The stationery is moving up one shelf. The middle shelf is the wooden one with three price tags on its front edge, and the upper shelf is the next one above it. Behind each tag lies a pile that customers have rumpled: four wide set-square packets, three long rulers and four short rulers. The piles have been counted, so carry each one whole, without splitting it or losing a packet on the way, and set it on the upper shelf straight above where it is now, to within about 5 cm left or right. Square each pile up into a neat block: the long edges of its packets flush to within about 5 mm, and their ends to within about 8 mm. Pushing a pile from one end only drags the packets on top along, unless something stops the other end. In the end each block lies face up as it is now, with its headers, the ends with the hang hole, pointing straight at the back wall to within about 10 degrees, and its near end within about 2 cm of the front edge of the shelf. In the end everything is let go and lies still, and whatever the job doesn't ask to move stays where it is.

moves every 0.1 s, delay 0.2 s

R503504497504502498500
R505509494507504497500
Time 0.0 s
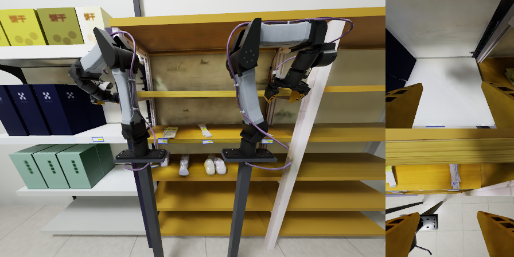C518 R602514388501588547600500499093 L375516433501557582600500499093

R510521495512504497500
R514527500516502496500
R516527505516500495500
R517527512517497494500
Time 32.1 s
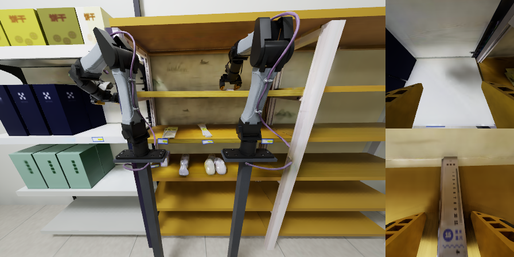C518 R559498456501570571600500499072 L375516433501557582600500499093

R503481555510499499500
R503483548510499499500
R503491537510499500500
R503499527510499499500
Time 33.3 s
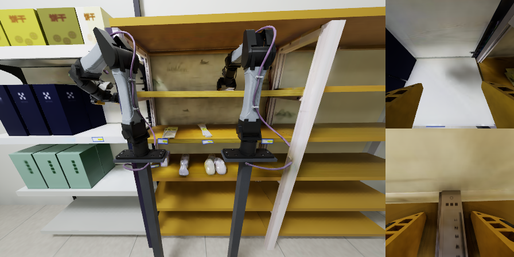C518 R559499477501562578600500499072 L375516433501557582600500499093

R503499501
R502499500
R502499500
R502499501
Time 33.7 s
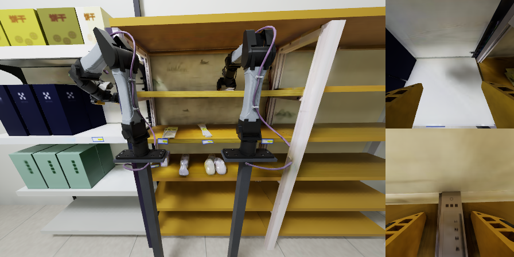C518 R559499477501563578600500499072 L375516433501557582600500499093

R502499501
R502499501
R502499501
R502499501
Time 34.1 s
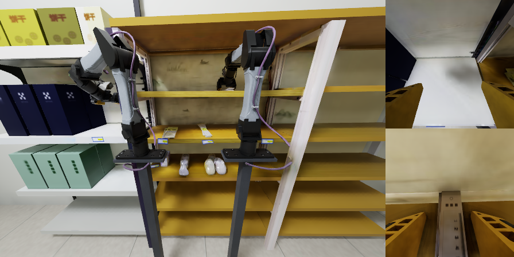C518 R560499477501563577600500499072 L375516433501557582600500499093

R502499501
R502499502
R502499502
R501499502
R501499501
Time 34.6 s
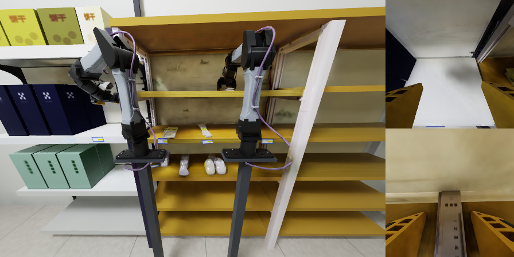C518 R560499477500564577600500499072 L375516433501557582600500499093

R501499501
R501500501500500500460
R500501501500500500460
R500501501500500500460
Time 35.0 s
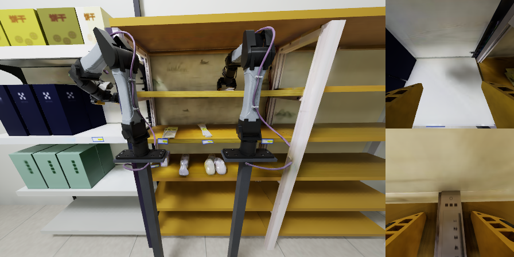C518 R560499477500564577600500499053 L375516433501557582600500499093

R500501501500500500465
R500501501500500500466
R499501501500500500466
R500501501500500500466
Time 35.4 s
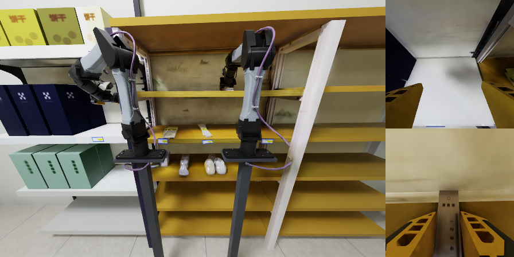C518 R560499477500565576600500499034 L375516433501557582600500499093

hold
R500498501500500500532
R500495500501500499532
R500493488501500499527
R501490475503500499500
R500491461504500499500
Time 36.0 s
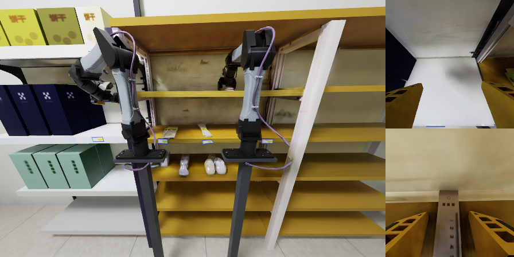C518 R560499477500565576600500499065 L375516433501557582600500499093

R500491450504500499500
R500491457505500499500
R500491461506500499500
R500492466507500500500
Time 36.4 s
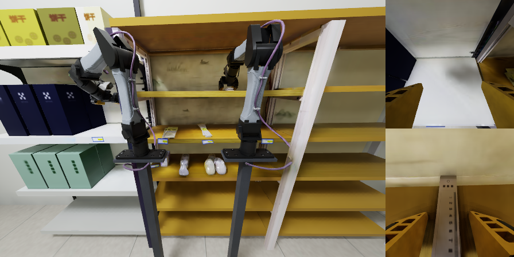C518 R560498464500565576600500499066 L375516433501557582600500499093

R500492467507500500500
R500492476506500500500
R499498485506500499500
R499503492507499499500
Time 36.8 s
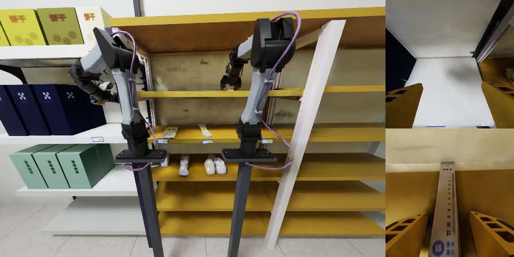C518 R560498453501563577600500499066 L375516433501557582600500499093

R499506494508500499500
R499509495506500499500
R499511495503500500500
R499511495
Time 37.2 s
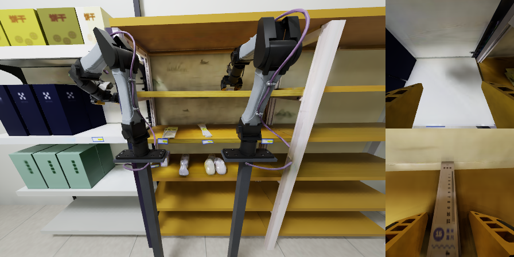C518 R560498452501557582600500499066 L375516433501557582600500499093

R499511495
R499506495
R499501495
R499501495
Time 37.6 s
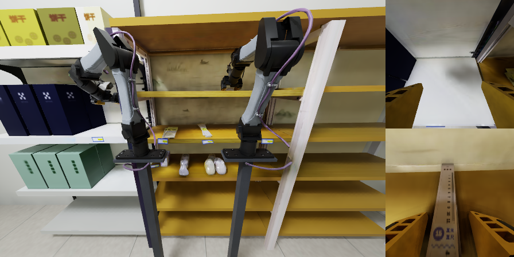C518 R560498452501556583600500499066 L375516433501557582600500499093

R499501495
R499501496
R499501496
R499501496
R499501497
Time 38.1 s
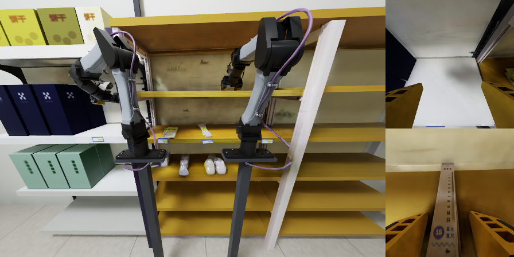C518 R560498452501557582600500499066 L375516433501557582600500499093

R499500497
R499500497
R499500497
R500500498
R499500498
R499500498
R499500497
R499500497
R499500498
R500500499500500500460
R500501500500500500460
R500502500499500500460
R501502501500500500466
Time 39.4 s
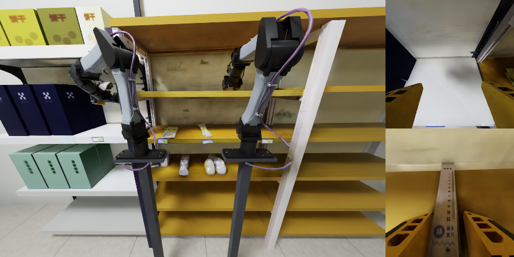C518 R560498451501557582600500499035 L375516433501557582600500499093

R500502501500500500466
R500502501500500500466
R500502501
R500502501
R500502501
R501502501
R501502501
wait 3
R500502501
hold
hold
R500499497
R500496494
R500490490502500499490
R500484487504500499490
R500484487504500499490
R500484491504500500490
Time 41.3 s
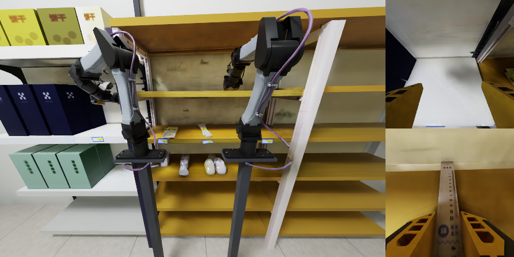C518 R560498450501558582600500499035 L375516433501557582600500499093

R501485495505500500490
R500485497505500500490
R500485497505500500490
R500485497505500499490
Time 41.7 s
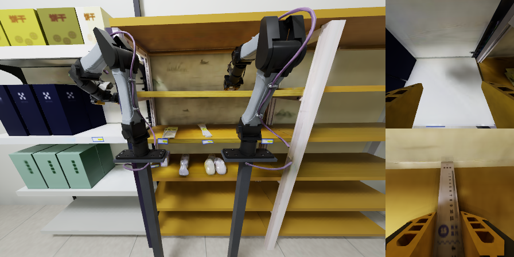C518 R560498449501558581600500499035 L375516433501557582600500499093

R500485497505500499490
R500485497505500500490
R500485497505500500490
R500485497505500500490
R500485497505500500490
R500485497505500500490
R500485498505500500490
R500486500505500500490
R500486503506500499490
R499486504506500500490
